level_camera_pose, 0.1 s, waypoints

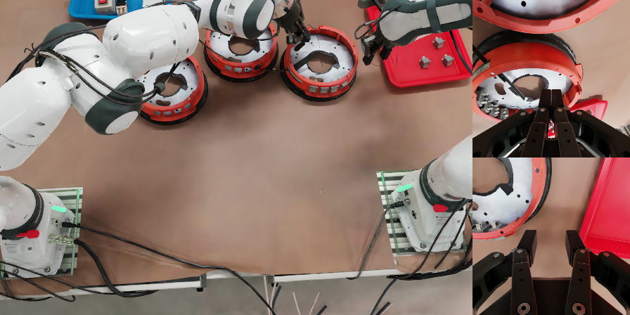R 391 967 653, 2 100 -2, 94 -1 33, 38. L 197 979 734, 50 86 11, 11 -19 98, 0. Camera 1085, 0 94 34, 100 0 0
R598742413502600498594499533038 L549745433550586511511481598000

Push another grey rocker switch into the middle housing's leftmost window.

R605742422501600493597500525038 L543740437548587511510482598000
